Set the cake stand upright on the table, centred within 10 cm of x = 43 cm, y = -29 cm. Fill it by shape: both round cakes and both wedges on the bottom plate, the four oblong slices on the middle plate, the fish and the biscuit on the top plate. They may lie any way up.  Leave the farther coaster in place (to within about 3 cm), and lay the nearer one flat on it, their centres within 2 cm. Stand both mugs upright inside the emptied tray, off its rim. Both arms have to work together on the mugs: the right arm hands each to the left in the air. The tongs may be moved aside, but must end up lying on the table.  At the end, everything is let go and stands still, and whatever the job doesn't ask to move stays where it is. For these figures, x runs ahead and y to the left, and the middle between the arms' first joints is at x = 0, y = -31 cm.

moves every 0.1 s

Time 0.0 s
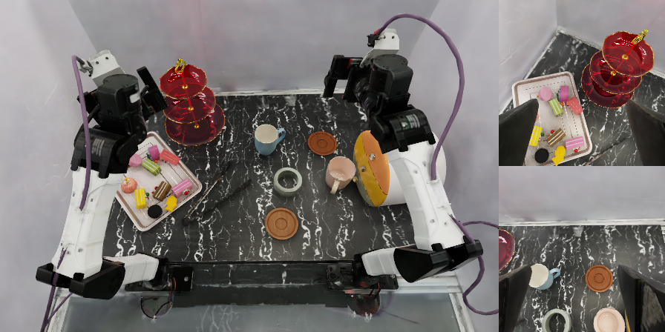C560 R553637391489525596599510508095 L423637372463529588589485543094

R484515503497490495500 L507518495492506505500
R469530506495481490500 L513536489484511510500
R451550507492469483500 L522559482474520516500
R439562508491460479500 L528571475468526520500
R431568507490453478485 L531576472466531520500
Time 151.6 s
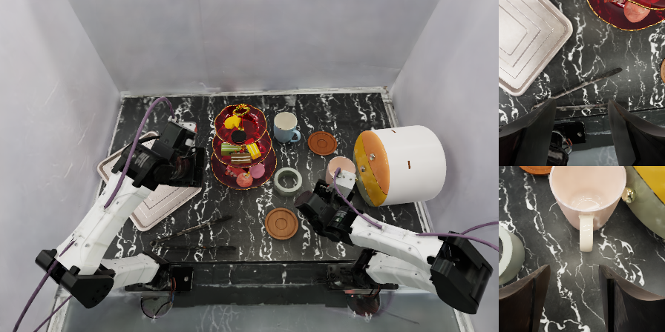C560 R555722350531545584593504463053 L452684343507585552600496492054

R510502496499501494500 L499504514503499504500
R510502496499502494500 L499504514503500504500
R510502497499502494500 L499504514502500504500
R510502497499501494500 L499504514502500503500
R510501497500501494500 L500504514502500503500
R509501497500501494500 L500504513502500503500
R509501497500501495500 L500504513502500503500
R509501497500502495500 L500504513502500503500
R509501497500502495500 L500504513502500503500
R509501497500501495500 L501504513502500503500
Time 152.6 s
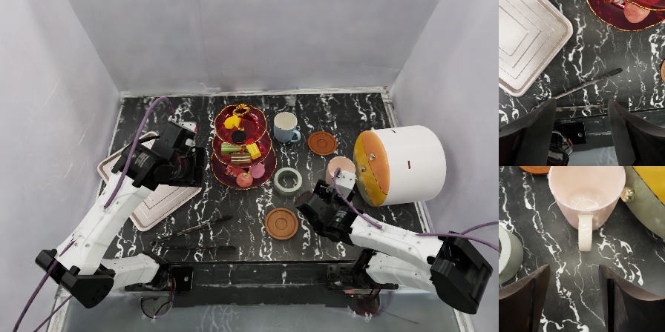C560 R555722350531545584593503463053 L452684343508585553600497491054

R509501497500501495500 L500504512502500503500
R509501497500502495500 L500505510501500503500
R509501497500502495500 L499504508501500503500
R509501497500502495500 L499504507501499503500
R509501497500501494500 L498505506500499503500
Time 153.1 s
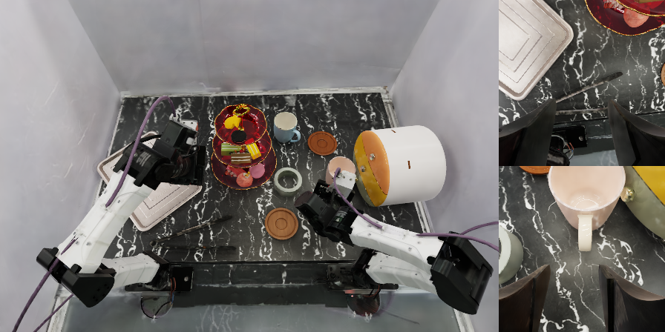C560 R555722350531545584593503463053 L452684345507584554600497491054

R509501497500501494500 L499505506
R509501498500501495500 L499505506
R508501498500501495500 L499505505
R508501498500501495500 L499505505
R507501498500501496500 L499504505
R507500498500501496500 L499505505
R506503507502499497500 L499505505
R504505516503498499500 L499505505
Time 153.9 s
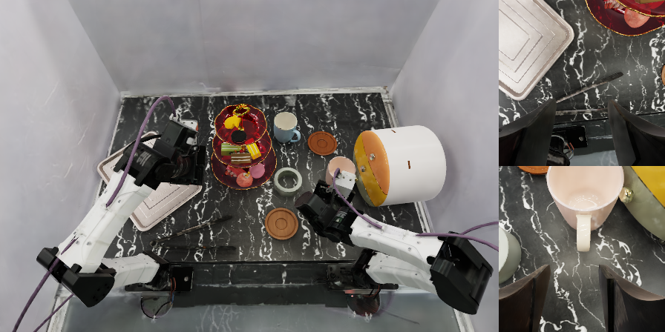C560 R556723351532544584593502463053 L452684345507584554600498491054

R507508522504497498500 L499505505
R506507525503496499500 L499504505
R504509525502494499500 L499504505
R503511524501493499500 L500503504
R505513518499494497500 L499501503
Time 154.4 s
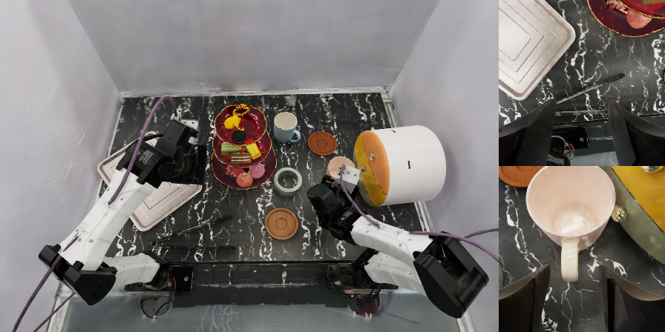C560 R562727357535542584592501461053 L452685346506584554600499491054

R506514513497495496500 L499501502
R502509509498496497460 L499501502
R498505506499496499460 L499501502
R496502503499496500460 L499501502
R497502501499496500485 L499501502
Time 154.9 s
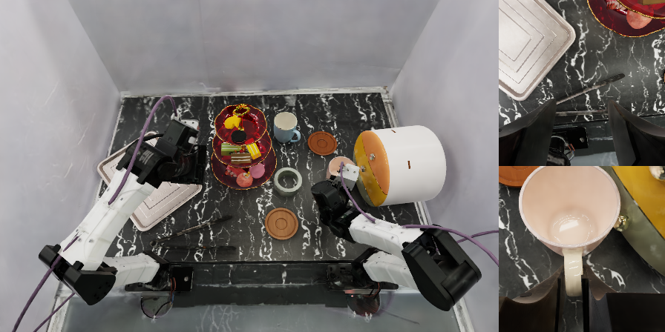C560 R564730360535542584593497463015 L452684346506584554600499491054

R497502501499497500487 L499501502
R497502501499498500487 L499501502
R497502501500498501487
R492485500500499500490
R488468500501500499490
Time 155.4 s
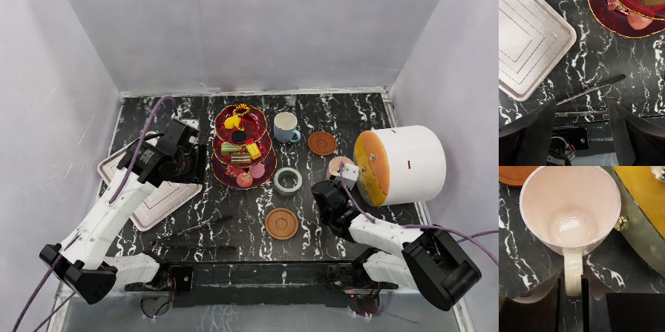C560 R564730360534543583593495464015 L452685346505584554600500491054

R475449498503496501490
R464433498508492505490
R445428490511478509490
R433432481511466511490
R423446471507455508490
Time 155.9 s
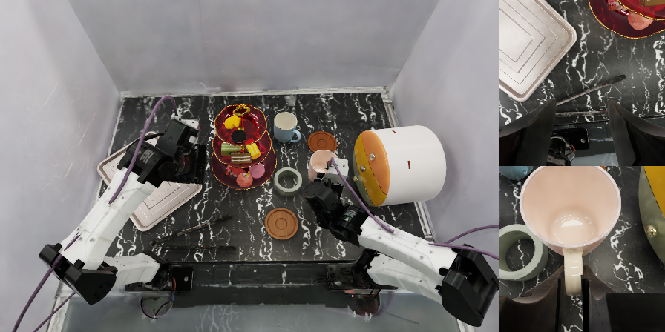C560 R549713356514541590599501484015 L452685346505584554600500491054

R415455468503447505490
R409461469502444502490
R405463469503441502490
R402460470505440504490
R398455471507438507490
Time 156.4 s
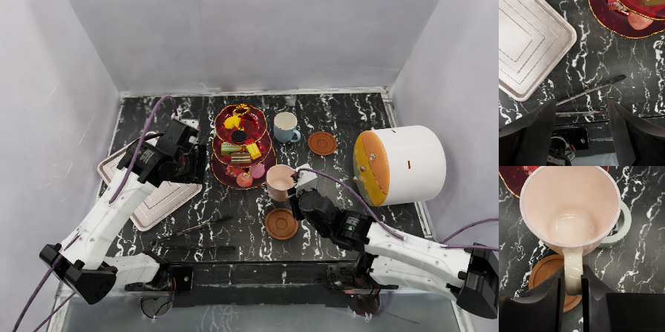C560 R520709341456550574586499552015 L452685346505584554600500491054

R395451479509440510490
R392446486510441513490
R397445496511448516490
R403445503512455517490
R417447507513464518490
